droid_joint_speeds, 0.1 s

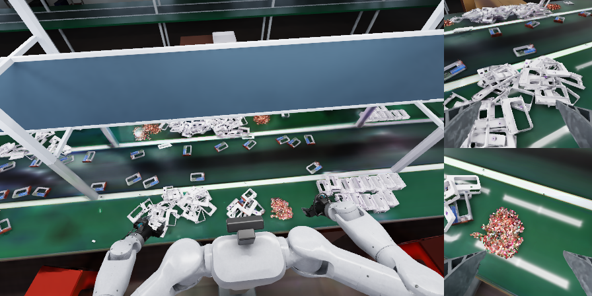R joints -27 36 -5 -126 67 19 21, 259 -399 196, 54 21 -81, 39 -92 2, 82. L joints 12 41 26 -119 -60 -5 -28, 258 397 195, 76 -33 -57, -40 -92 0, 83. Camera -124 74 1224, 62 -4 -78, -9 -100 -2

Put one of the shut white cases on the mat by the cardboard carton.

[-0.01, -0.10, 0.00, 0.01, -0.10, -0.02, 0.07, 0.01, 0.00, 0.00, 0.00, 0.00, 0.00, 0.00, 0.00, 0.00]
